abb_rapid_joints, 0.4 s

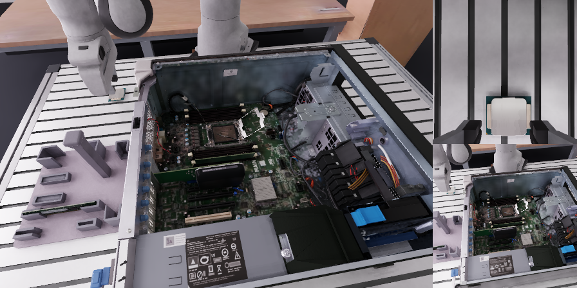R joints -36 18 1 -162 -1 181 -116, 283 -201 41, 1 0 -100, 80 60 0, 42. Camera 576 294 434, -51 -27 -82, -47 88 0
MoveAbsJ [-36.4,18.4,0.6,-162.0,-1.3,180.8,-116.4], vmax, fine, tool0;
g_MoveTo 42.3;

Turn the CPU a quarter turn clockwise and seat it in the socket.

MoveAbsJ [-33.9,23.8,-0.7,-159.5,-0.6,183.4,-115.8], vmax, fine, tool0;
g_MoveTo 45.6;
